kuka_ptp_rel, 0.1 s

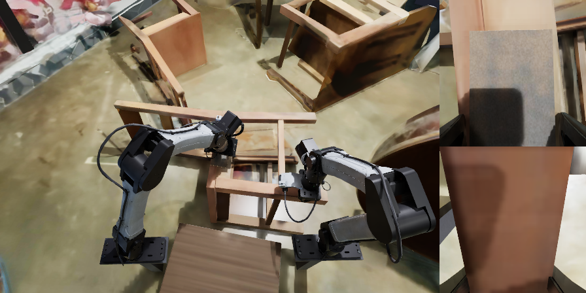R joints 13 78 35 -48 0 -68, 177 -268 347, -2 -1 -100, 99 -15 -2, 43. L joints -43 119 82 -31 -12 -28, 371 18 366, 42 -9 -90, -21 -98 0, 71. Camera -176 20 1202, 55 1 -83, -1 -100 -2

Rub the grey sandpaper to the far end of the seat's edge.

R: PTP_REL {A1 0.13, A2 0.09, A3 -0.18, A4 0.13, A5 -0.08, A6 0.13}
R: GRIP(0.0)
L: PTP_REL {A1 0.04, A2 -0.11, A3 -0.16, A4 0.16, A5 0.11, A6 0.08}
L: GRIP(30.2)
